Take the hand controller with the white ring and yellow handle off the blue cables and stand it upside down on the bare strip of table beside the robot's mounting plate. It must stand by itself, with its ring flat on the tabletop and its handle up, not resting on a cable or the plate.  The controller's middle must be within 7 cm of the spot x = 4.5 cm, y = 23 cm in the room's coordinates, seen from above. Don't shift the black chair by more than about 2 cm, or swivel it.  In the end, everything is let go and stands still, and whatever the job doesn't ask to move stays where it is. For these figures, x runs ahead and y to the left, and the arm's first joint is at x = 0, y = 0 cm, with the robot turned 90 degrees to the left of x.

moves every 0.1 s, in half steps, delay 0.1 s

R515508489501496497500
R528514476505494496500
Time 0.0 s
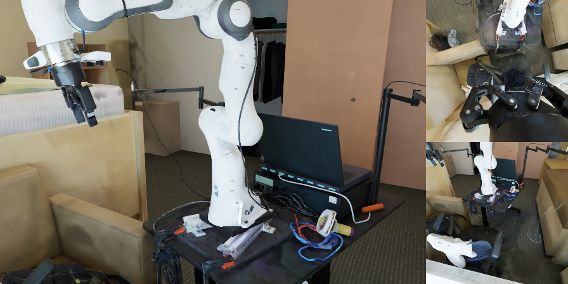C514 R416546468521597513565496424088e508471514

R560530452508486493500
R585540433511482490500
R616556418517476488500
R637564411521474487500
R651570415525470487500
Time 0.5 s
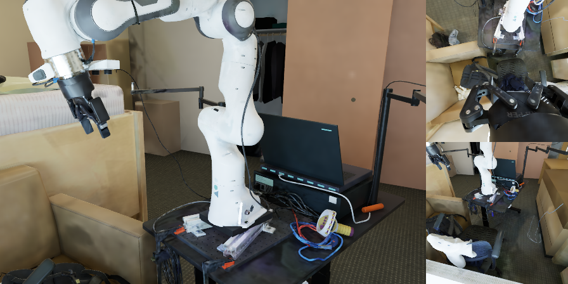C514 R431553456524594522574497433088e508471512

R656574419527468487500
R658576430528468488500
R658576436528468490500
R658576444527466491500
R658576450527466493500
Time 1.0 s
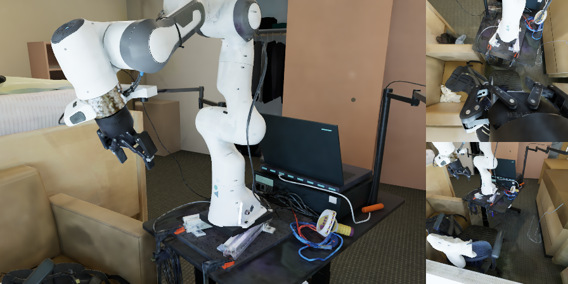C514 R463569440521586546589502455088e509472504

R661578458528464495500
R662580462528464497500
R664582468527462499500
R664582472526462502500
R664584480525460504500
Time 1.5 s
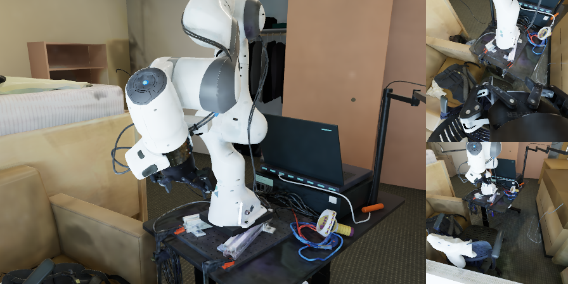C514 R492583435509577563597506478088e509474494

R662584485523458507500
R659586490523456511500
R656584493522454514500
R656582498520452514460
R656580500518452515460
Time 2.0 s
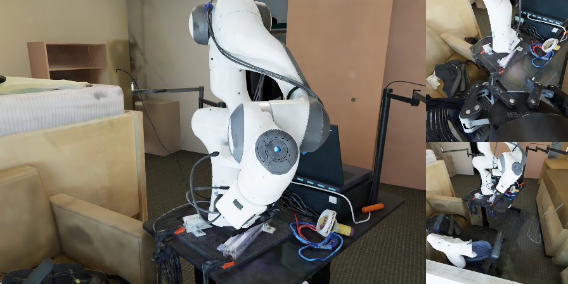C514 R527599437483566573598512512081e514481477

R657578508516452516460
R658576516516452516462
R658572529515452518472
R659568539515452518482
R656560550513452521492
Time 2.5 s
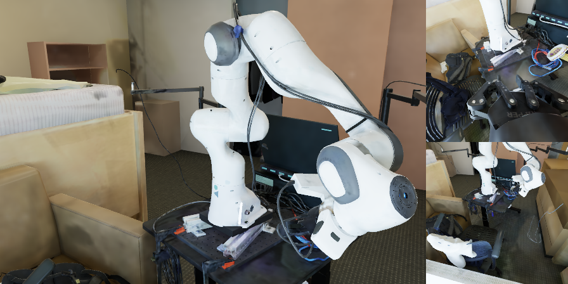C514 R554612444457558569590517541038e525491463

R653556560511452521500
R648552570507450521500
R645548580507450521500
R640544590505450520500
R636540597503452520500
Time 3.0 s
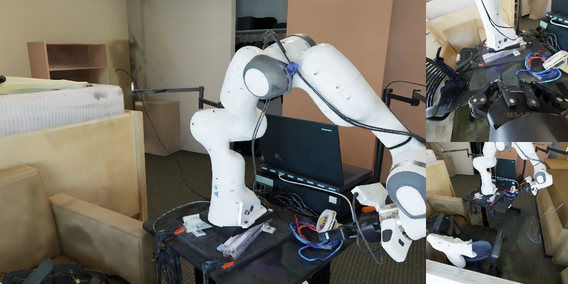C514 R582622461431549554569521569038e547507457

R628538609500452519500
R622534617498452518500
R607528616497454516500
R595522613496458514500
R576516594496464512500
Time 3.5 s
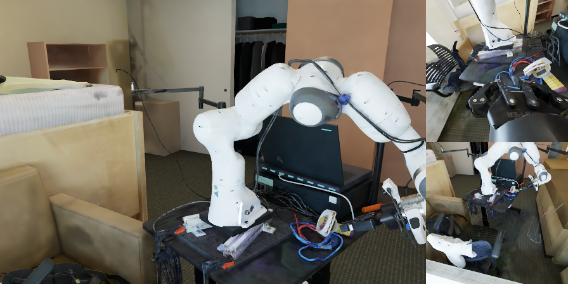C514 R602629486414543529542525587038e570522465

R562512578495472510500
R545506552496480508500
R534502533496486508500
R523498511497494505500
R516496497
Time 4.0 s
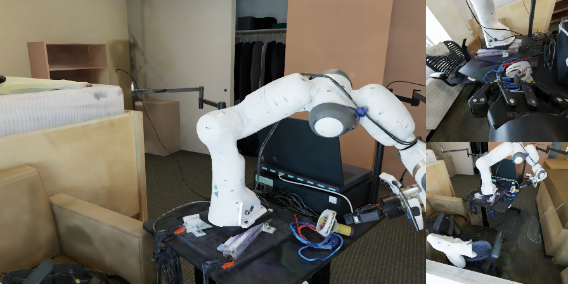C514 R610631500410540515528527592038e581530475

R511496490
R509494489
R507494489
R506496494
R504498499
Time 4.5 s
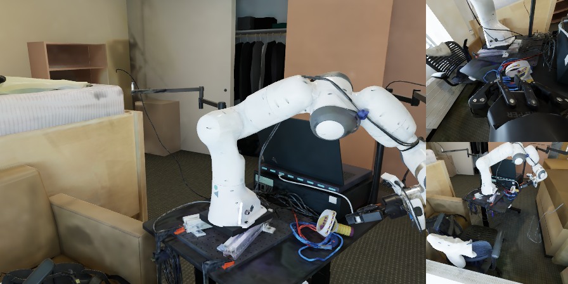C514 R611630499409539515528528592038e582531475

hold
hold
hold
hold
hold
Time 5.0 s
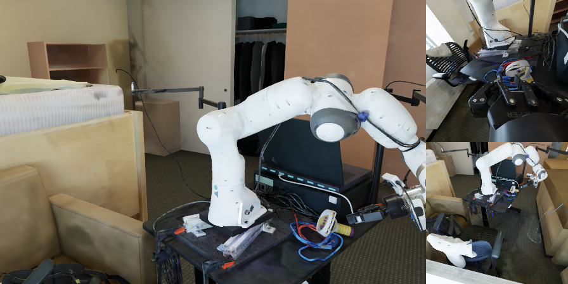C514 R611630499409539515528528592038e581533474

hold
R492512496506502500500
R485526494514506497500
R473540494524512496500
R463552498534516495500
R452554508540520493500
R448546520542520492500
R458532525533518493500
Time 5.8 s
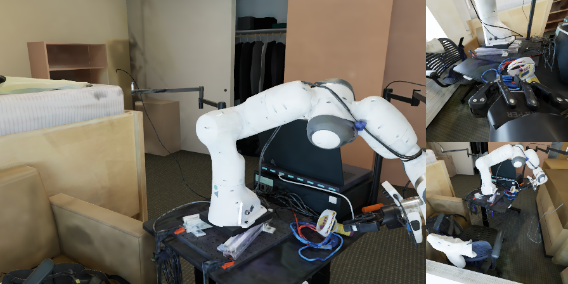C514 R605638497411536527534514593038e579536469

R463520529523512492500
R470512531515508493500
R473510532510504492500
R474508530506504494500
R475506525506504494500
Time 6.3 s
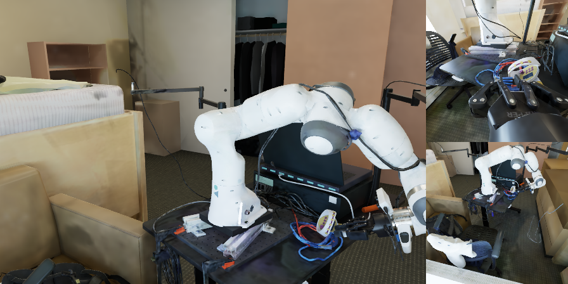C514 R600642500412534533537507593038e575537463

R479502518504504494500
R477502514504504494500
R477500514504504494500
R477500514503504495500
R481498513503504495500
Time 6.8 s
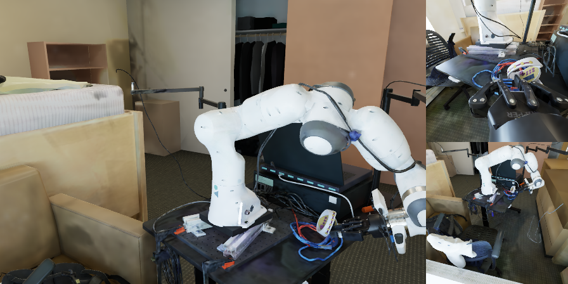C514 R598643501412533533537506593038e575537463

R484498510502504493500
R488496508502504493500
R490494508502504493500
R490494508502504493500
R490494508503504495500
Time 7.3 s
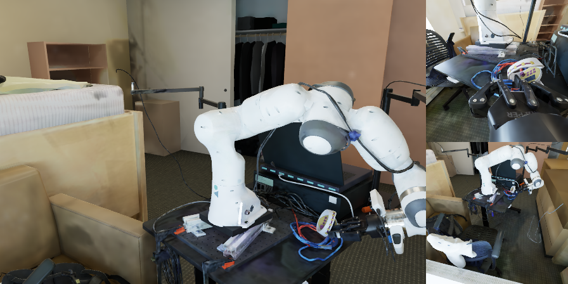C514 R597643501413535534538505592038e574536462

R489494506
R489494504
R491498503
R492502503
R496504501
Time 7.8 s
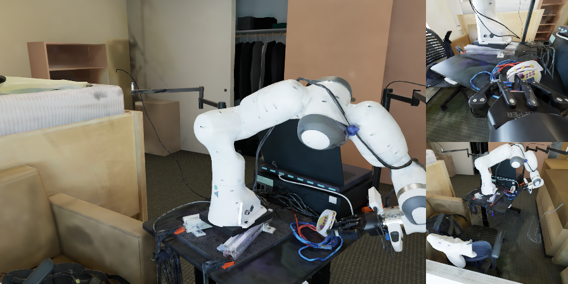C514 R596642502414536536539503592038e573534462

R500504500
R502504499
R504502499
R504502501
R504502501
R504502501
R506502500
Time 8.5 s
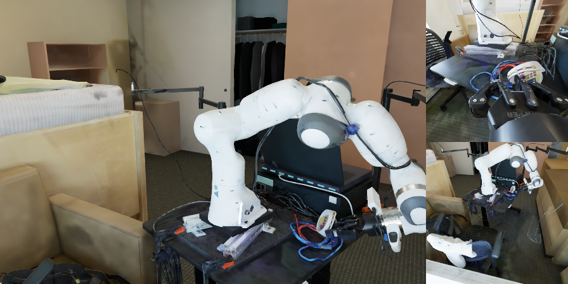C514 R595642502413535535539503592038e573533462

R506502498
R506500498
R504500499
hold
hold
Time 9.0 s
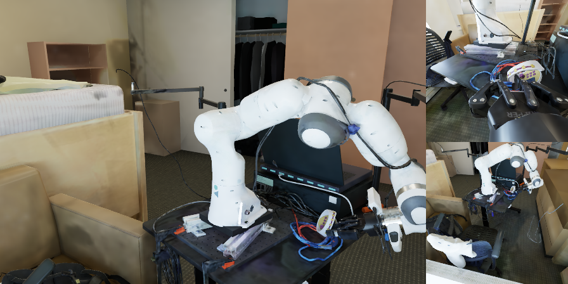C514 R596642502414536535539504592038e573533462

hold
hold
R498500501500500500462
R498500501500500500462
R498500501500500500465
R498500501500500500474
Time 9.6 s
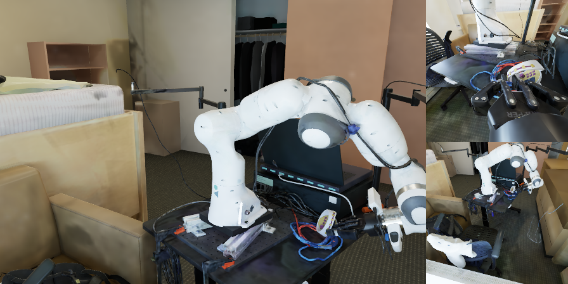C514 R596642502414536535539504592016e573533462

R498500501500500500484
R498500501500500500492
R498500501500500500492
R498500501500500500492
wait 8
R497488499
R497476497501498497492
R494458487508494491492
R488440477511490483492
R476428460521482468492
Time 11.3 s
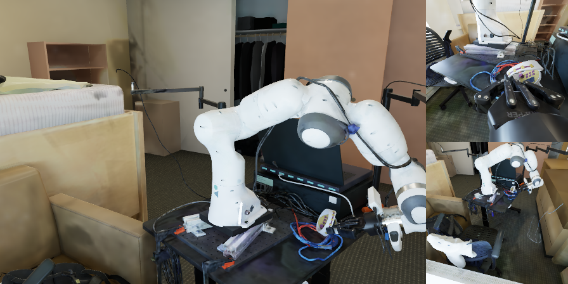C514 R596640502414536536538500592008e570530461

R464426445527474455492
R453438436532470445492
R444450435533468442492
R438464436534466440492
R438474441534464440492
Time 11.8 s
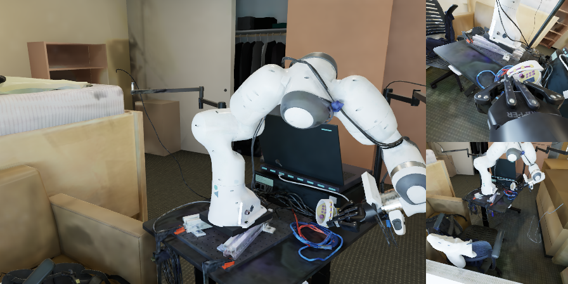C514 R592630493423553535521470593008e556516456

R439482445534464440492
R440486447533464440492
R442490448532464438492
R443494450532464438492
R443496450532464438492
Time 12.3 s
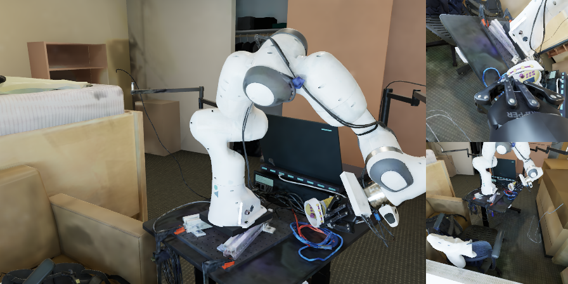C514 R583628484439570538488445583008e533503453

R443500452533464440492
R446504453533466440492
R449508456533466440492
R452510457534466438492
R454512458534466438492
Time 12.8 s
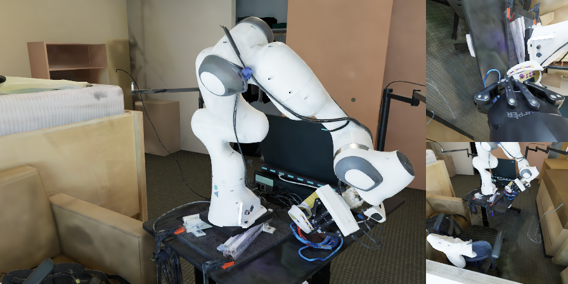C514 R572629476458578546453438563008e510499453

R458516464536466437492
R463520466538468437492
R466526469540468436492
R471530470539470434492
R467540471540470436492
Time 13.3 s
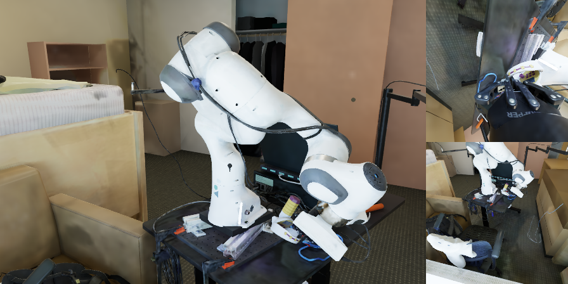C514 R562632469476578558423448537008e489505453

R464548470541470435492
R471552470536472445492
R478554472531476454492
R490552478523482467492
R496550482515486476492
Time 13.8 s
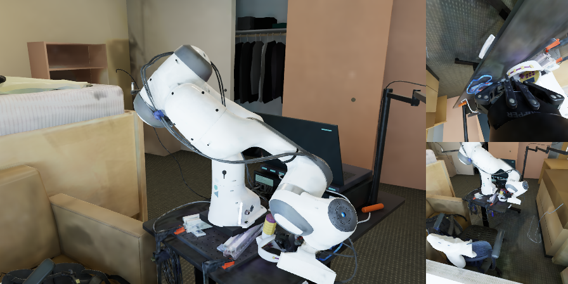C514 R554642466490569572405471515008e475519450

R501540485508490487492
R502534487504492492492
R502522487503492495492
R501512485499492498492
R501508485499494498492
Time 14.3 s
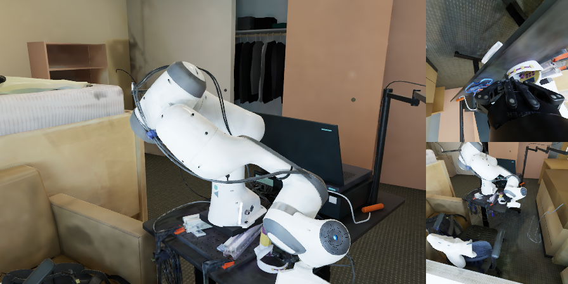C514 R555647466493567574404475513008e473526448

R497506484498494501492
R497506484498494501492
R497504486
R498504488
R499502492
